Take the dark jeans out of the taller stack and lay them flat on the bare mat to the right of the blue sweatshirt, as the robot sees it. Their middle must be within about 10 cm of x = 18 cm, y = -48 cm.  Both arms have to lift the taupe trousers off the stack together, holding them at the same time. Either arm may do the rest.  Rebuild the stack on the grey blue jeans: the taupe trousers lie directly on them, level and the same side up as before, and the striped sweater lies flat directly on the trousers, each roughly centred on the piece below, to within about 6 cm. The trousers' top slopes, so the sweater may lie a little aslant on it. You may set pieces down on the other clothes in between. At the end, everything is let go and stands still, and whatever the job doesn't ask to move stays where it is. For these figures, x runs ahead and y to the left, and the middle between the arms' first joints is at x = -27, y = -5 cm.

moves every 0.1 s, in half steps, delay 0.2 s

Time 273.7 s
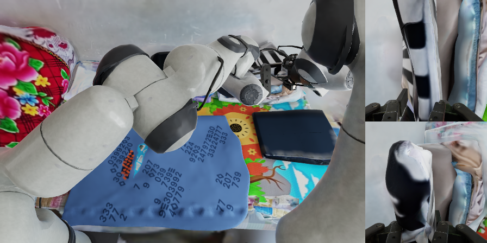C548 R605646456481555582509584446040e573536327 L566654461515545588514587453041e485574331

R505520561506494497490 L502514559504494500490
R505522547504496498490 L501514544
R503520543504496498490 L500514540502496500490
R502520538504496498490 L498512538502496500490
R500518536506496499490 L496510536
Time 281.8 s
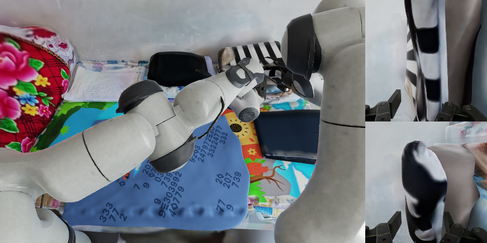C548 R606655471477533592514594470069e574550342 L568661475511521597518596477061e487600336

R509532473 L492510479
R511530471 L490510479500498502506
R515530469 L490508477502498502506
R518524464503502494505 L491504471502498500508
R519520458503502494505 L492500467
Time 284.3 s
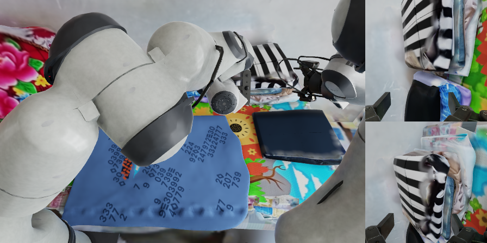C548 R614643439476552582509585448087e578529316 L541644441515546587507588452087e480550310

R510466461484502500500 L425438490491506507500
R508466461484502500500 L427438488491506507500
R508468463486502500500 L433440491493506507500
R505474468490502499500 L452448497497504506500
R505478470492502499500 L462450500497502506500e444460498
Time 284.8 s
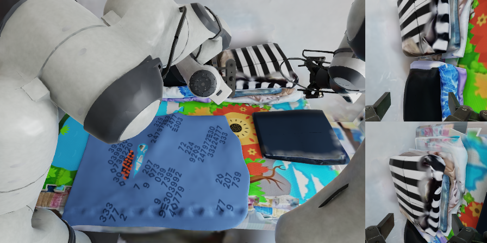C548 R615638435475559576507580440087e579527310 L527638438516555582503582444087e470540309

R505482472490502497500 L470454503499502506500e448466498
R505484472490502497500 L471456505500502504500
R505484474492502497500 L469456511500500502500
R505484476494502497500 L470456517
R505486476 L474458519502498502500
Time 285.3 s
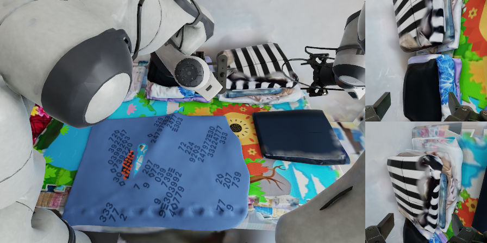C548 R616635432475563573506577436087e579525307 L520634434517560579499580440087e461534308

R506486479494500497500 L478460520500498502500
R506486479494500497500 L480460520
R506486479 L478460520
R504486480 L482462520502498502500
R504488482 L486464521
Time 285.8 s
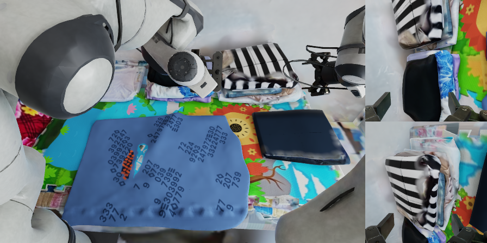C548 R616634431474565572506575434087e580525305 L516632433517562577498578438087e456531308

R504490482 L492464521
R504492484 L493466523
R504492484 L495466524
R502492486 L497468526
R499492490 L497470524
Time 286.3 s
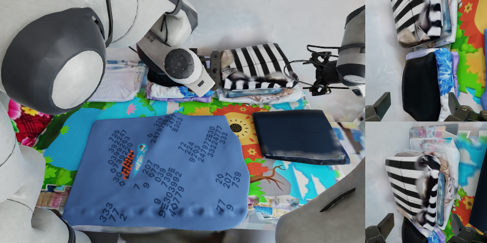C548 R617634430475565571507575434087e580524304 L515632433517563576498578437087e454530308

R499494494 L500476518
L505482513
L505490509
R502504502 L506496505
R502504502 L504500504
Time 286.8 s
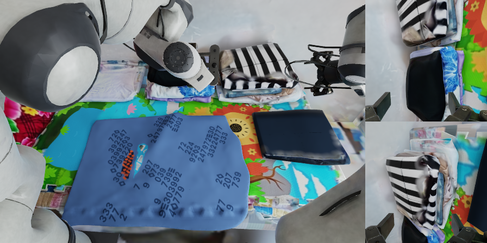C548 R616632429475565571507575434087e580523301 L514628435516562577498578438087e453529308

R502504502 L502502502
R502504502 L500504504
R502504502 L500504502
R504504502 L500504502
R502504502 L500504502
R502504502 L500504502
R502504502 L500504502
R502504502 L500504502
R502504502 L500504502
R497510506498502500495 L500504502
R493518507500502500495 L500504502
R480534514500504498480 L500504502
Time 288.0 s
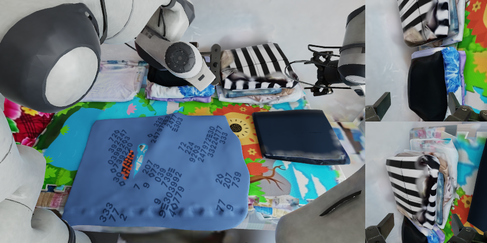C548 R616632429475566571507575434087e580523301 L514627436516561578498579439087e453529308

R470550519502506498484 L500504502
R457566526507508495464
R451580529507506493478
R465564522505504492480
R467566525505504492474
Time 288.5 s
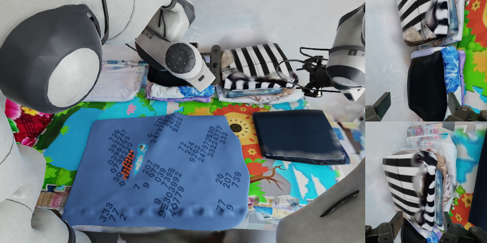C548 R611638430477565573505575434057e578525305 L514628436515561578498579439087e453529308

R468562531509508493478
R478542532511506493481
R474550537509506493480
R473556545509506493484
R472566555509506493477
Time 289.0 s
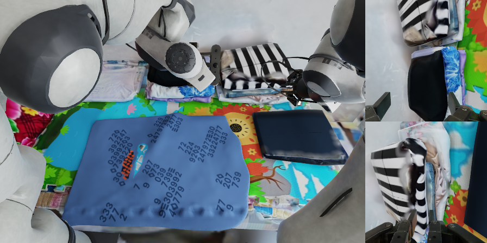C548 R603650432480564574504576435023e574528314 L514627436515561578498579439087e453529308

R473574563507504493490
R478576572507502495494
R483574579507502495500
R491560580506500497500
R494550578506500497500
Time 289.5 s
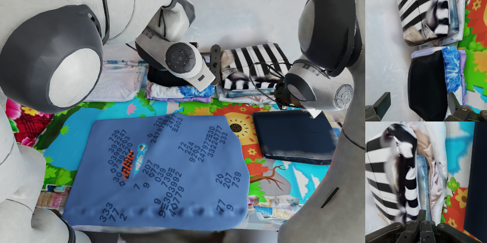C548 R596662438484564575504577436000e569534324 L514627436515561578498579439087e453529308

R498528572508502497500
R501514568508504499500
R501502564508504501500
R501494563506504501500
R503496549506504503500
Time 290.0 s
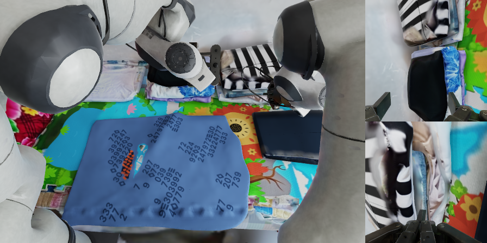C548 R594670448484564575507577436000e566542334 L514628436515561578498579439087e453530308

R503498543
R504502539
R504504537
R505504531
R505506531
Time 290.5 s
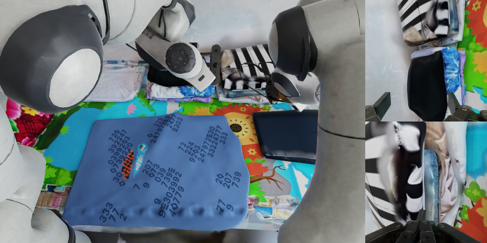C548 R594668454484562577505578438000e565544336 L514628436515561578498579439087e454530308

R505506531
R504502535
R504500535
R502500534
R503502530
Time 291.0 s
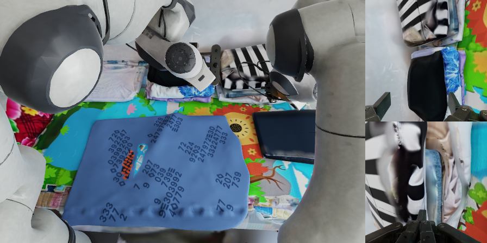C548 R594668456484562577505578438000e565545337 L514628436515561578498579439087e453530308

R503504526
R504506523
R504506521
R504506519
R505504513
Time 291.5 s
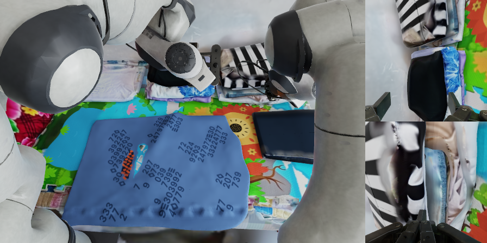C548 R594667458485562577505578438000e564546338 L514628436515561578498579439087e454530308

R505502507
R504500502
hold
R502498496
R500498496
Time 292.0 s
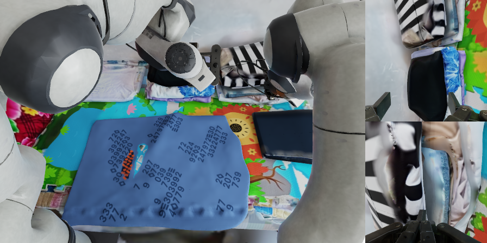C548 R594668461485562577505579438000e565548340 L514628436515561578498579439087e454530308

R498498496
R498498496
R498498496e509494495
R498498496
R498496496
R500494496
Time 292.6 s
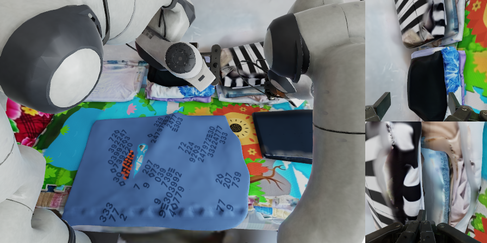C548 R594669461485562577504579438000e565548340 L514628436515561578498579439087e454530308

R500492498
R498492498
R498492498
R498492498
R498494496
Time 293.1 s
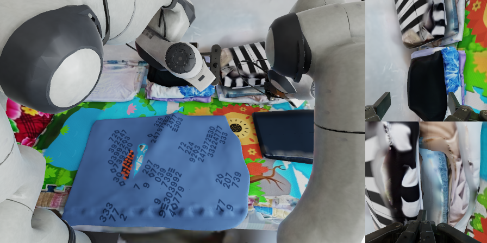C548 R594669461485562577504578438000e566548340 L514628436515561578498579439087e454530308

R498496496
R498498496
R498500496
R498500496
R499498490
R500498482
R502496466
R505494452
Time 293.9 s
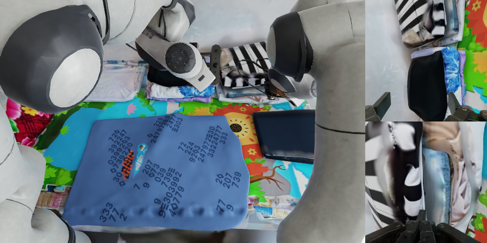C548 R594668460485562577505579438000e566547339 L514628436515561578498579439087e454530308

R513482437500500502514
R518468428500498502509
R531442423500496504524
R539422422499494506513
R547404423499494510536
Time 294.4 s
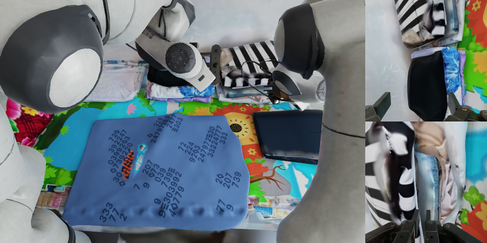C548 R597667452485563576506577437012e568542334 L514628436515561578498579439087e454530308

R550394425497496512523
R548392425496496514540
R544394426496496516528
R538406432496496516534
R531418437494498515522
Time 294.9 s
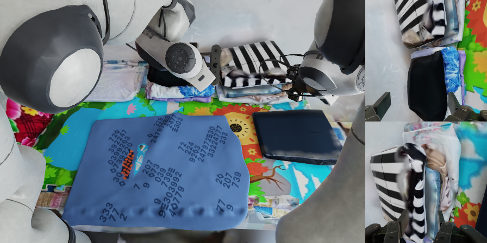C548 R608650439482566573510575435054e575531319 L514628436515561578498579439087e454530308

R519440452496498514519
R510460465496500514507
R498482478497500512505
R495498487495502511500
R492506495495502510500
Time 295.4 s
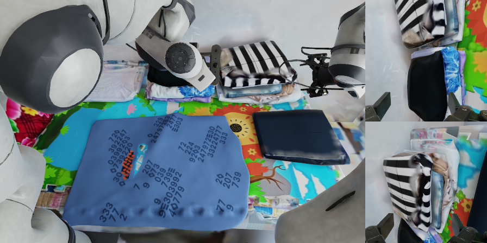C548 R615635430478566572510575435088e579524304 L514628436515561578498579439087e454530308

R494508499497502510500
R494506499497502510500
R496506500497502510500
R498504500497504508500
R500504502
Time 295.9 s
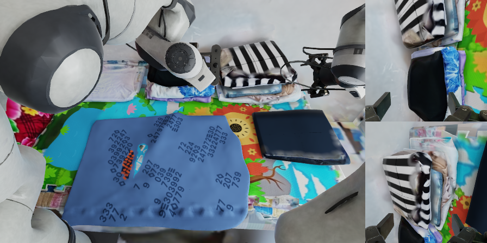C548 R614635429476566571509575434088e580524302 L514628436515561578498579439087e454530308

R500504502
R498504504
R498504504
R498504504
R500504502
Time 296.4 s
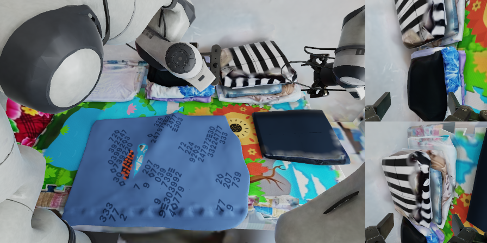C548 R614635429475566571506574433088e580524302 L514628436515561578498579439087e454530308

R504504502
R504504500
R504504500
R504504502
R504504502
R504502502
R504500502
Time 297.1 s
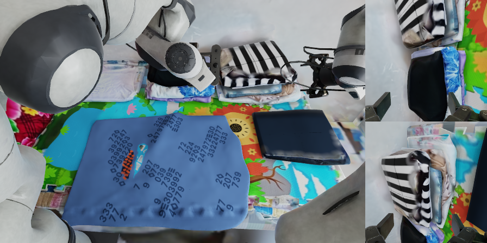C548 R614635429475566571506574433088e580524302 L514628436515561578498579439087e454530308

R504498502
R502498504
R502498504
R502498504
R502498504
R502498504
R502498502
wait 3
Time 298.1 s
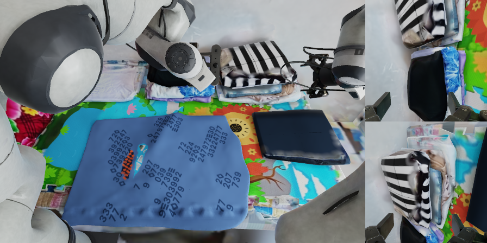C548 R614635429476566571506574433088e580524303 L514628436515561578498579439087e454530308

hold
hold
hold
hold
hold
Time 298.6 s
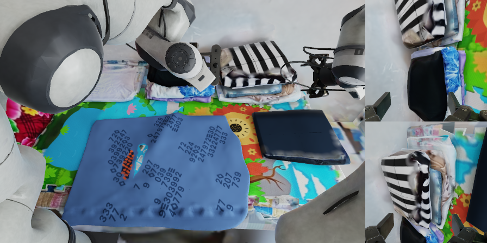C548 R614635429476566571506574433088e580524303 L514628436515561578498579439087e454530308

done
